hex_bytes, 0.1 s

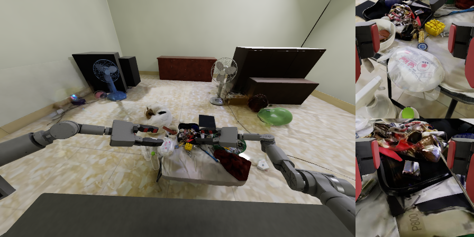R 201 657 597, -81 41 41, 45 0 89, 106. L -136 543 487, 80 50 34, 37 4 -93, 106. Base. Camera 717, 0 62 79, 100 -1 0

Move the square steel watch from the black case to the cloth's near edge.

7E180F80780681780D609800800800800800800000800800800
